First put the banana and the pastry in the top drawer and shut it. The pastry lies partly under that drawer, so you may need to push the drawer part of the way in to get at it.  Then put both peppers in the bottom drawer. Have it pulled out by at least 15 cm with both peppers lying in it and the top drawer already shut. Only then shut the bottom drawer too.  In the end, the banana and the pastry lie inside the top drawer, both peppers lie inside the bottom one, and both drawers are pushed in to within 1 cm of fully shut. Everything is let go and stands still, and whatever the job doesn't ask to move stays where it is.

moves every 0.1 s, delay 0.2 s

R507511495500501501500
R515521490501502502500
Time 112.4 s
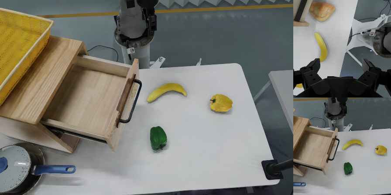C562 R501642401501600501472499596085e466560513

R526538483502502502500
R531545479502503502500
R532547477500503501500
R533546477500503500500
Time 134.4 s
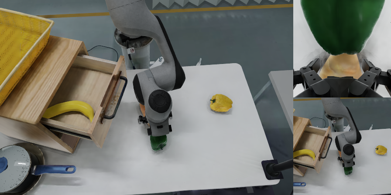C562 R508720337496598521402500482085e478586413

R500500500500500500460
R500501501500500500460
R500501501500500500460
R500500500500500500460
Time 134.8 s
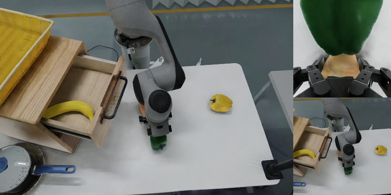C562 R508720337496598521402500482069e478586413

R500495499500500500460
R500491499
R500485498
R501483498
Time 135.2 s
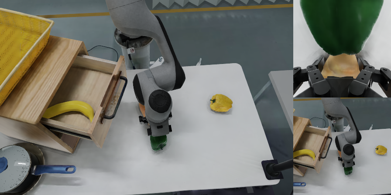C562 R508719337496598521402500482069e478586414

R501489499
R501496500
hold
hold
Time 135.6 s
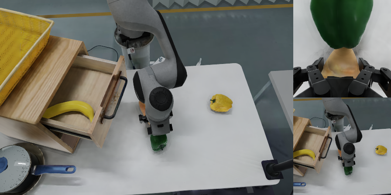C562 R508715336496598521402500482069e478584415

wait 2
R500483503501502500490
R499467505502505501490
R499445515504510503490
R499438524506513503490
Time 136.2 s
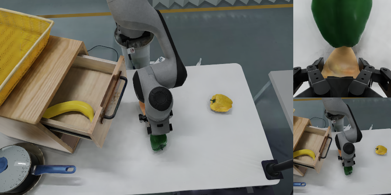C562 R508709337496597522401500485069e478580418

R500439533507514504490
R500442535507515504490
R500444536507514503490
R500443536506513502490
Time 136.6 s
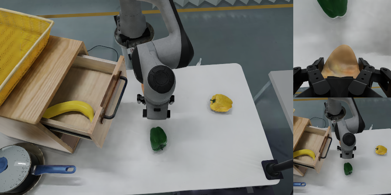C562 R508684348496595532400494506069e479569431

R493441531504509499490
R489440526502505497490
R479441513497499492490
R472442503493493488490
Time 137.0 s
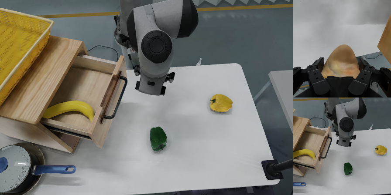C562 R506659361502593538402494519069e479559447

R464448491487486484490
R460454485484480483490
R462468482481476485490
R465480483480472486490
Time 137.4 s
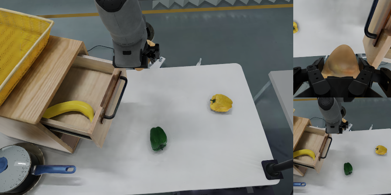C562 R492635357516596523401517498069e478554460

R471494484479471488490
R472500485479471490490
R472508486478471494490
R472512487478471496490
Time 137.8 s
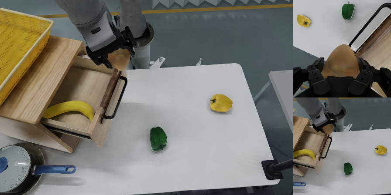C562 R478630350528596504417526450069e476553466

R467521491479470500490
R461527492480470504490
R459539499492478512490
R461548506504485518490
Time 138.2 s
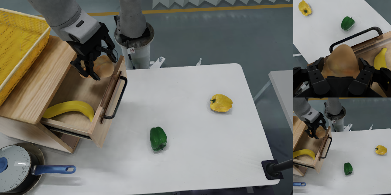C562 R466636345531594489445509417069e475553466

R469545508514497525490
R474537505517508527490
R481525502513510525490
R485520498508507519490
